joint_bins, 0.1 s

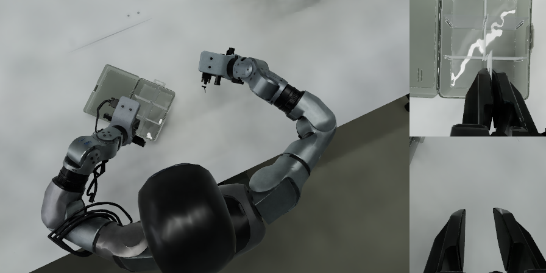R joints -50 -66 34 -6 34 35 30, 361 -158 109, 59 43 -69, 77 -55 32, 24. L joints -68 61 -45 -14 -93 70 17, 291 82 91, 35 -38 -86, -73 -69 1, 1. Camera 94 -35 846, 11 -5 -99, -39 -92 0

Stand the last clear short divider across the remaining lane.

128 128 128 128 128 128 128 74 129 128 128 128 129 127 127 0
